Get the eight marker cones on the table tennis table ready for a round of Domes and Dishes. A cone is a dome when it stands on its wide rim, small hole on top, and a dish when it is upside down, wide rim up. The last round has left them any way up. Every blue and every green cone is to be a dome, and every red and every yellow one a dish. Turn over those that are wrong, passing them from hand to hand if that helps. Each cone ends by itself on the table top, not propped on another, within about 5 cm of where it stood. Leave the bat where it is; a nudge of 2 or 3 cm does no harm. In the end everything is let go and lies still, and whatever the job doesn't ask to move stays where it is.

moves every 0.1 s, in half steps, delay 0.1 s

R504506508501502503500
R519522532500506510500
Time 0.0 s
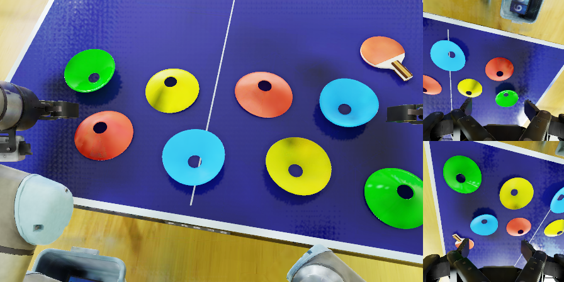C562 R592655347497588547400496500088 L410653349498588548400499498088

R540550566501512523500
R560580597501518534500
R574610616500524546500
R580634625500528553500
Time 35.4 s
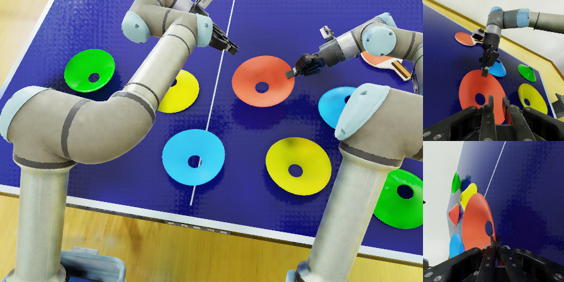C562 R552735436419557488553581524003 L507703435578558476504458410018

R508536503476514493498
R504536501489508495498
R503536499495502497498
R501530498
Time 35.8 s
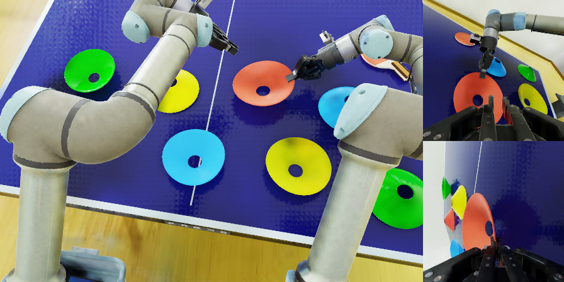C562 R553740436420559487558581510003 L507703435578558476504458410018

R500524500
R500516500499500502528
R500516500499500502528
R503514499499500502527
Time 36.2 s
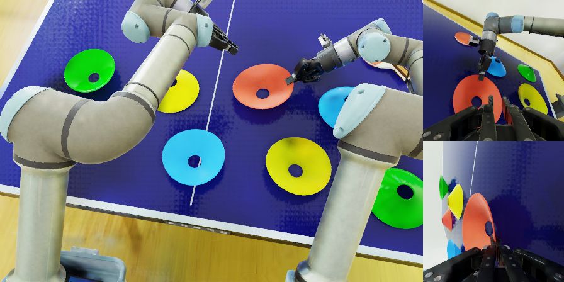C562 R553744436420559486558581510009 L507703435578558476504457410018

R504512501500500500515
R513504502
R521494505
R528488505
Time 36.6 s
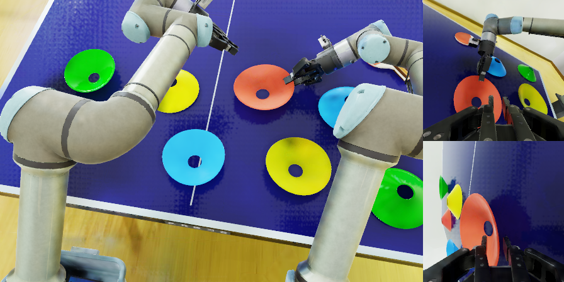C562 R553745436420558486558581510030 L507703435578558476504457410018

R528486505
R518494502
R513492502
R512490501
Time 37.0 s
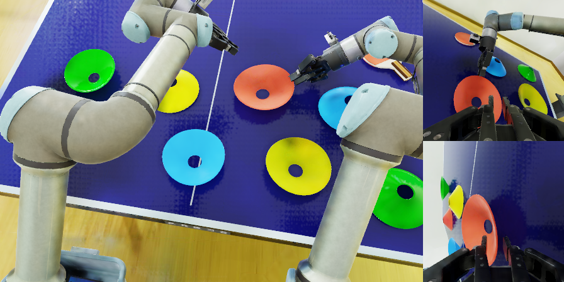C562 R557742437420558486558581510030 L507703435578558476504457410018

R512490501
R513488502
R512486503
R512484503
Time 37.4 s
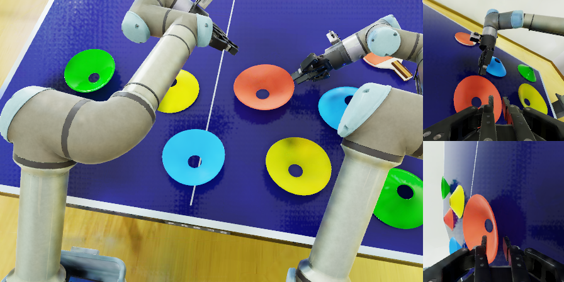C562 R559740437420558486557581510030 L507703435578558476504457410018

R515482503 L500492500
R515480503 L500486500
R519476504 L500480500
R517476504 L500476500
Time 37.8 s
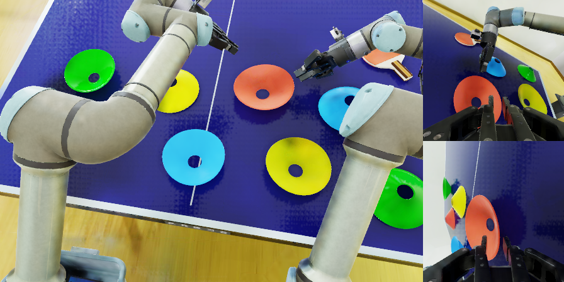C562 R561737438420558486557581510030 L507703435578558476504457410018

R519476504 L500472500
R518476502 L500472500
R513484502 L498480499
R506492502 L498488499
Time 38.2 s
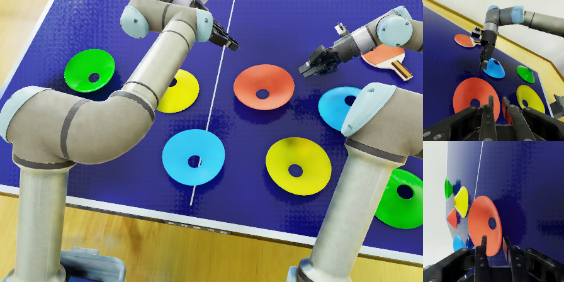C562 R564733438420558486557581510030 L507699436578558476504457410018

L498494499
L498496499
L498496499
hold
hold
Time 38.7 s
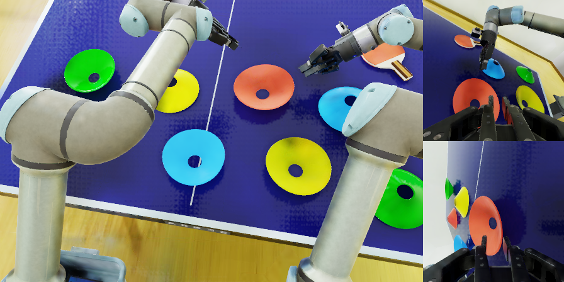C562 R564733438420558486558581510030 L507698435578558476504457410018

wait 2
L497500498
L486500493498496499500
L471500483498492499500
L456500472498488499500
L443500459498484499500
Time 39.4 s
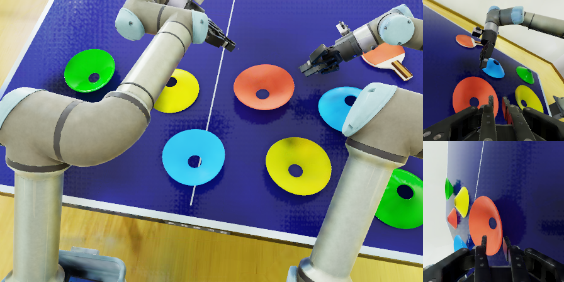C562 R564733438420558486558581510030 L504698433579557478507457410018

L432502447498482499500
L422504433497480498500
L420508422497480498500
L419510409497478498500
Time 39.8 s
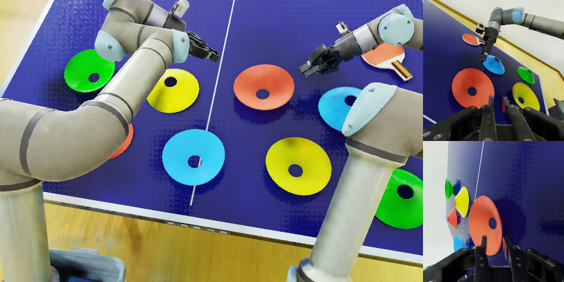C562 R564733438420558486558581510030 L492699423582556486516455412018

L422512401498478496500
L426514396498480496500
L433514399498482496500
L443514403497484498500
